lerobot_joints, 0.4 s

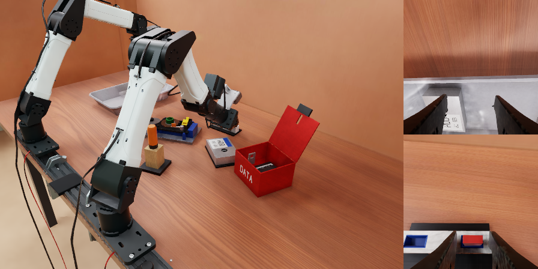R joints 18 128 70 22 9 6, 539 -102 44, 81 9 -58, 11 -99 0, 34. L joints 1 125 105 -65 -1 99, 441 271 104, 9 2 -100, -99 10 -9, 45. Camera -183 -695 521, 60 62 -50, 72 -70 0
{"right_j1.pos": 18.5, "right_j2.pos": 127.5, "right_j3.pos": 69.9, "right_j4.pos": 21.9, "right_j5.pos": 9.2, "right_j6.pos": 6.5, "right_grip.pos": 38, "left_j1.pos": 1.4, "left_j2.pos": 124.7, "left_j3.pos": 105.2, "left_j4.pos": -65.4, "left_j5.pos": -0.8, "left_j6.pos": 98.8, "left_grip.pos": 50}

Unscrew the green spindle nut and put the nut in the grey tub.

{"right_j1.pos": 19.0, "right_j2.pos": 118.7, "right_j3.pos": 67.7, "right_j4.pos": 15.8, "right_j5.pos": 9.1, "right_j6.pos": 6.9, "right_grip.pos": 38, "left_j1.pos": -6.4, "left_j2.pos": 120.4, "left_j3.pos": 100.1, "left_j4.pos": -64.4, "left_j5.pos": -1.1, "left_j6.pos": 93.1, "left_grip.pos": 49}
